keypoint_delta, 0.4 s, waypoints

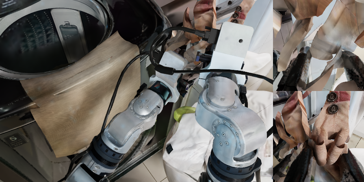R 165 390 349, 25 26 93, 97 0 -26, 23. L 122 477 382, 65 3 76, 76 -1 -65, 41. Camera 1176, 0 84 54, 100 0 0

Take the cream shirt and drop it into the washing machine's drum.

R500500500478500506522500494 L500499500469498527532497473
